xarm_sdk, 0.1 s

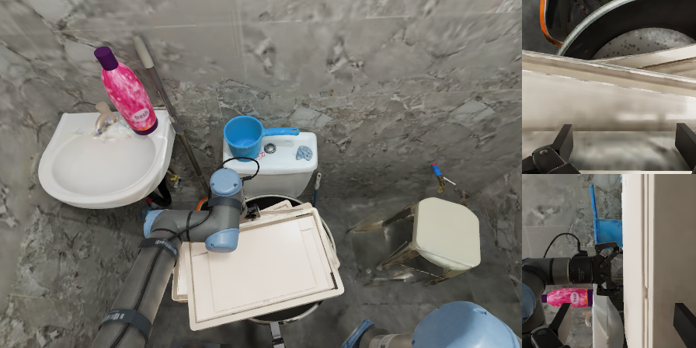R 153 57 823, 96 26 -6, -6 1 -100, 87. L 442 188 752, 0 0 -100, 29 -96 0, 88. Camera 146 58 1649, 48 7 -87, 7 -100 -4
right.set_servo_cartesian([152.7, 56.5, 823.4, -93.2, 1.3, -74.8])
right.set_gripper_position(848)
left.set_servo_cartesian([442.1, 187.8, 752.4, -179.9, 0.0, 17.0])
left.set_gripper_position(850)

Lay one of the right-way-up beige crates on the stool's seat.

right.set_servo_cartesian([159.8, 58.3, 820.3, -89.8, 0.2, -73.2])
left.set_servo_cartesian([442.3, 187.8, 752.4, -179.9, 0.0, 17.0])
